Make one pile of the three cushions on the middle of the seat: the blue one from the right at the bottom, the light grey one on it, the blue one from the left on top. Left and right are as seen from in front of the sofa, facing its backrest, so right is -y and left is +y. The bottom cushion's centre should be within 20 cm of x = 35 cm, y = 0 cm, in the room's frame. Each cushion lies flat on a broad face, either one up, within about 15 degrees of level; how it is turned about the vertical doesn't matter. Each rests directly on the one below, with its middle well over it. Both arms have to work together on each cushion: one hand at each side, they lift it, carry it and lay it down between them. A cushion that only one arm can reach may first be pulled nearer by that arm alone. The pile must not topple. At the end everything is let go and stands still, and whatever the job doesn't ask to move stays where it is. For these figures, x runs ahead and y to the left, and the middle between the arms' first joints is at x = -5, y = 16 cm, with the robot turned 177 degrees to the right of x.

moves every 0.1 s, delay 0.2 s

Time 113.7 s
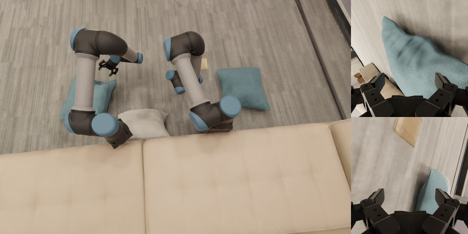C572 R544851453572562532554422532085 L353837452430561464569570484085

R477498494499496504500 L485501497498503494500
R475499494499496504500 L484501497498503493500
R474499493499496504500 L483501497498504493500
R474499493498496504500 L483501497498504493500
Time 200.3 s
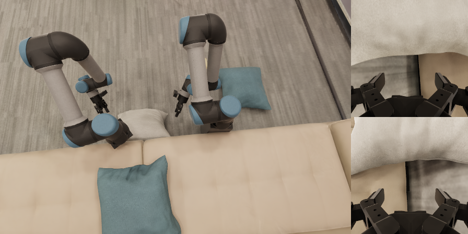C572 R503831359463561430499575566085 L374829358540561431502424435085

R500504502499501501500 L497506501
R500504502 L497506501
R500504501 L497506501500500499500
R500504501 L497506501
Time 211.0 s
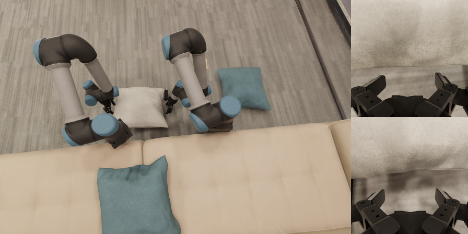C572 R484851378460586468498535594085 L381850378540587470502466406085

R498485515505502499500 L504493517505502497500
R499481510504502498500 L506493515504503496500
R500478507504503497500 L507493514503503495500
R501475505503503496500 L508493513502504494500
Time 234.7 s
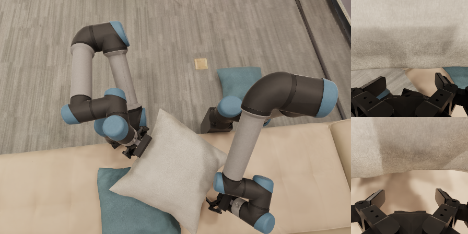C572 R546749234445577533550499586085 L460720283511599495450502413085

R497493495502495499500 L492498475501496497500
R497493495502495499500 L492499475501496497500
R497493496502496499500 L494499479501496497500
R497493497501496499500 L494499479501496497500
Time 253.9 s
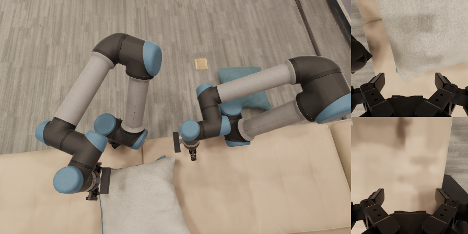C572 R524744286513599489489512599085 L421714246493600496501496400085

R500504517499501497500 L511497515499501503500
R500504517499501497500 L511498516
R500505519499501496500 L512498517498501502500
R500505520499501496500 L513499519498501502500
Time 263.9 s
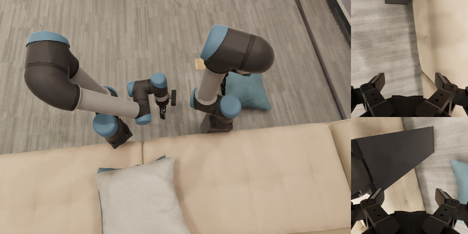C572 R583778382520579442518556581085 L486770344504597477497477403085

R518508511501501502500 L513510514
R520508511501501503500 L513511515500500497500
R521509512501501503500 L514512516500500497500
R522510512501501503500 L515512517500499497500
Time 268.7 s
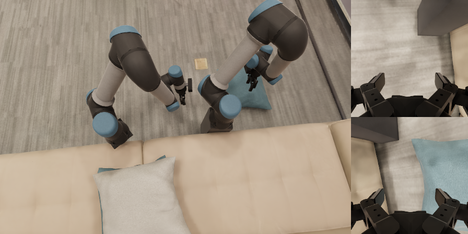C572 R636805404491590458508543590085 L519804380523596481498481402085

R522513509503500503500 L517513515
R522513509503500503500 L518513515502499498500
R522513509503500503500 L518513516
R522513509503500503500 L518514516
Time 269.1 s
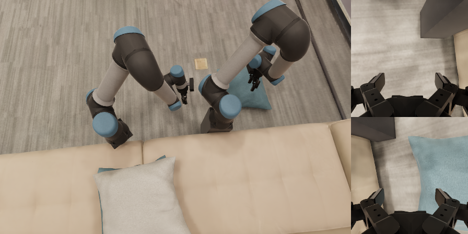C572 R641808406489591460507541591085 L522807383524596482498482402085

R518511507502500503500 L514511513
R518511507502500503500 L514511513501499498500
R518511507502500503500 L515511513
R520511507503500503500 L516512514
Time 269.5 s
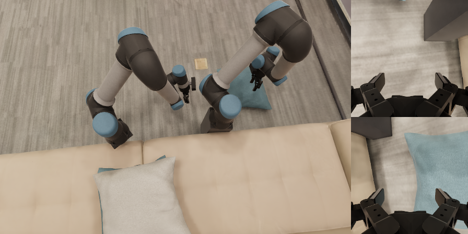C572 R645811408487592462506539592085 L526809386525595483498483402085

R521512508503500503500 L518513515501499498500
R521513508503500503500 L518513515
R522513509503500503500 L518513515501499498500
R522513509503500503500 L518513515
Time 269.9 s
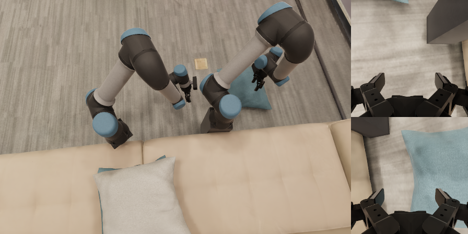C572 R649813409485592464505537593085 L529812388526595483499483401085

R522513509503500503500 L519513515502499498500
R518511507502500503500 L515511513
R518511507502500503500 L515511513
R518511507502500503500 L516511513
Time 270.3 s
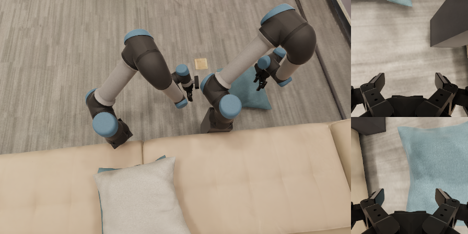C572 R655816411482593466504535594085 L533815391527595484499484401085

R519512508503500503500 L517512514501499498500
R520513508503500503500 L518512514
R521513508503500503500 L518513515
R521513508503500503500 L518513515501499498500
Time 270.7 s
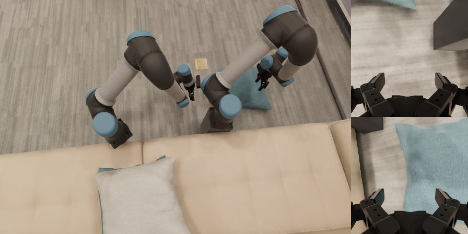C572 R659818413480593468503533594085 L536817394528595485499485401085

R522513509503500503500 L518513515
R522514509503500503500 L518514515502499498500
R518511507503500503500 L515511512
R517511507503500503500 L515511512
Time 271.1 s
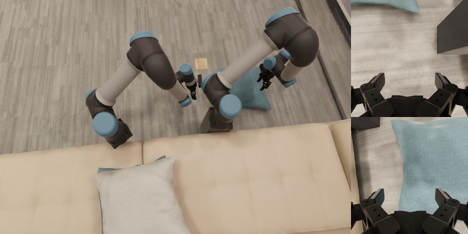C572 R663820415478593471502531595085 L540820397529595486500485401085

R518512507503500503500 L516511512
R519512507503500503500 L517512513501499498500
R520513508503500503500 L517513514
R521514508503500503500 L518513515501499498500
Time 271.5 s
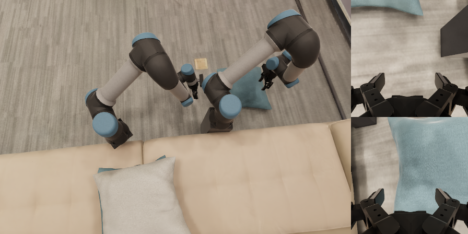C572 R667823416476593473501528596085 L544822399530594487500486401085

R521514508503500503500 L518513515
R522514509503500503500 L518513515502499498500
R522514509503500503500 L518513515
R517511507502500503500 L515511512
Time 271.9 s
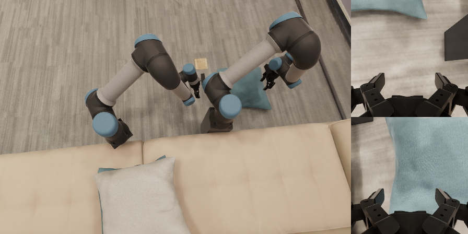C572 R672825418474593475501526597085 L547824402532594488500487401085

R517511507502500503500 L515511512
R517512507503500503500 L515511512501499499500
R519513507503499503500 L516512513501499499500
R520514507503499503500 L517513514502499498500
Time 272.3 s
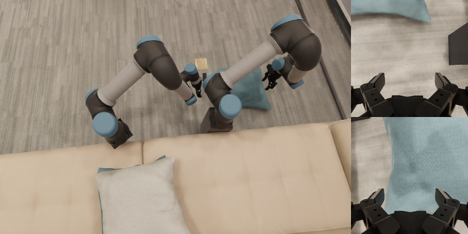C572 R676828420471593477500524597085 L551827405533594489501488401085

R521514508503499503500 L517514514
R521514508503500503500 L518514514
R521514508503500503500 L518514515502499498500
R521514508503500503500 L518514515
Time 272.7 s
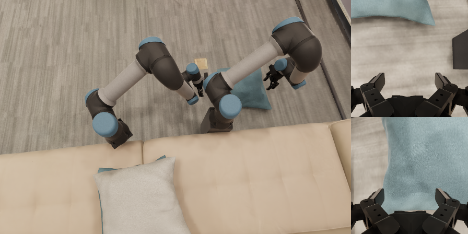C572 R681830422469593480499521598085 L555829408534594490501489401085

R517512506503500502500 L514511512
R517512507503500502500 L515511512
R517512507503500502500 L515511512501498499500
R519513507503500502500 L516512513
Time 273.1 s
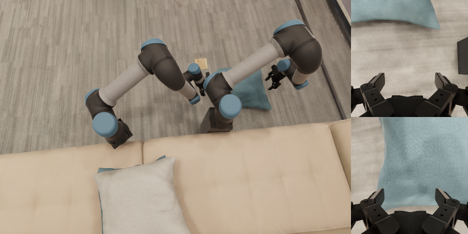C572 R685833423467593482499519598085 L559832410535593491501490400085

R520514508503499502500 L517513513502498499500
R521514508503499503500 L518513514
R521515508503499503500 L518514514
R521515508503499503500 L518514514502499499500
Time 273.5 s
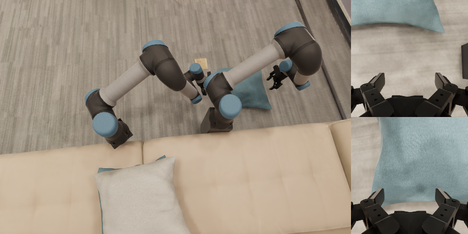C572 R689835425466593484498516599085 L562833413536593492502491400085

R521515508503500503500 L518514514
R517512507502500502500 L515511511
R517512507503500502500 L515511511
R517512507503500502500 L515511511501499499500
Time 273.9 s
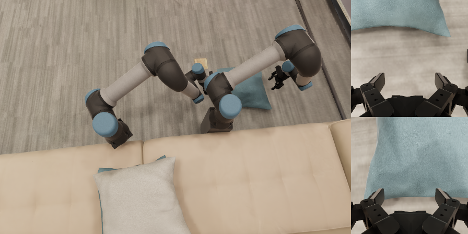C572 R694838427464592486497514599085 L567836416537593494503492400085

R518513507503499502500 L516512512
R519514508503499502500 L517513513502499499500
R520515508503499502500 L518513513
R520515508503499502500 L519513514
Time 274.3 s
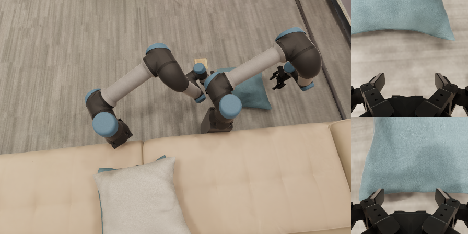C572 R698840429462592488497511599085 L571838418537593495503493400085

R521515508503500502500 L519513514502499499500
R520515508503500502500 L519513513
R517512507502500502500 L515511510
R516512506502500502500 L515511510502499500500
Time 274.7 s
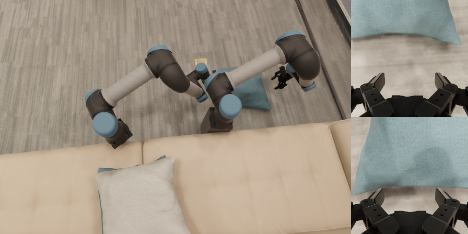C572 R703843431461592491496509600085 L575841421538592496504494400085

R514511506 L514510509
R514511506502499502500 L514510509
R513511506 L514509508
R513511505502499501500 L514509507502499500500
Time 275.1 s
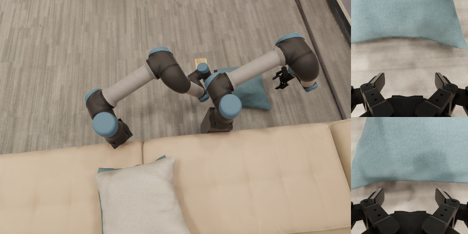C572 R707845432460591492496507600085 L578843424538592498504496400085

R512510505 L513508506
R511510504502500501500 L513508505
R510509504 L512508504
R509508503 L511507503
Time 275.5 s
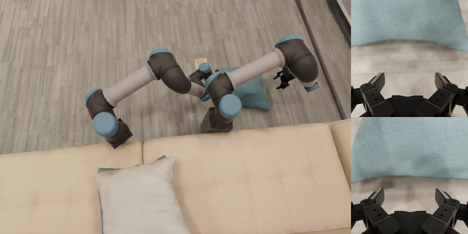C572 R710847434459591493495505600085 L581844426538592499505497400085

R508508503502500501500 L510507503
R507507502 L509506503
R507507502 L508506502
R506507502 L508506502501500501500
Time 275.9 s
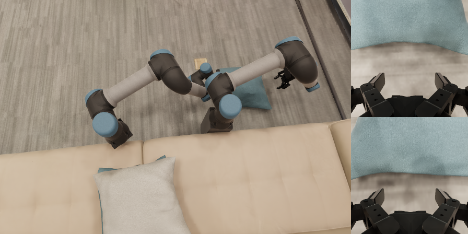C572 R712848434458591494495504600085 L583845427538592499505497400085

R506507502 L507506502
R505506502 L507506501
R504506501501499501500 L506505501
R504506501 L506505500
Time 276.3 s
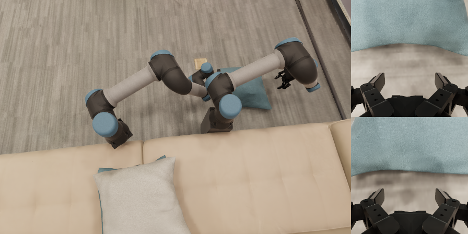C572 R713849435458591495495503600085 L584846428538593500506498400085

R504506501 L506505500
R504506501 L505505500
R504505501 L505505500
R504505501 L505505501
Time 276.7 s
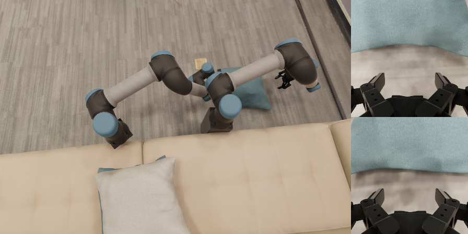C572 R714850435458590495494503600085 L585846428538593500506498400085

R504505501 L505505501
R504505501 L506505501
R504506501 L506504501501500500500
R503506501501500501500 L505504501
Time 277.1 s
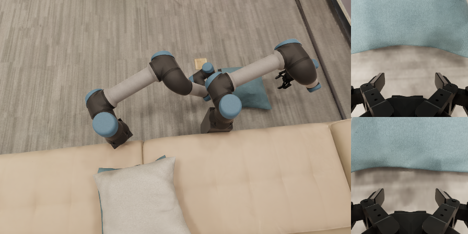C572 R715850436457590495494502600085 L586846429538593500506498400085

R503505501 L504504500
R502505500 L504504499
R501504500 L503504499
R501504499 L503504499
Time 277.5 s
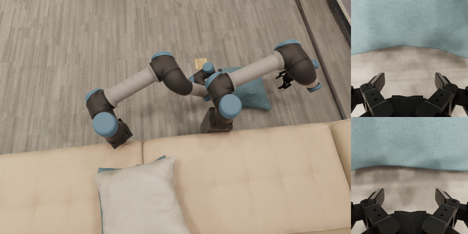C572 R716850436457590496494502600085 L587847429538593501506499400085

R500504499 L502503499
R500503499 L502502499
R500502500
hold
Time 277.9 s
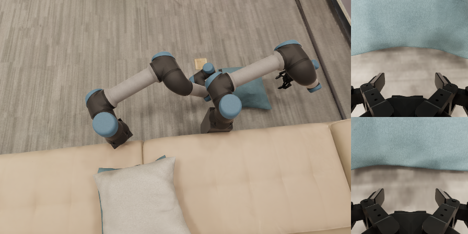C572 R716851436457590496494501600085 L587847429538593501506499400085

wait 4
R498505500 L500505500
R496511500 L501511500
R494516500 L502517500
R492520500 L504521500
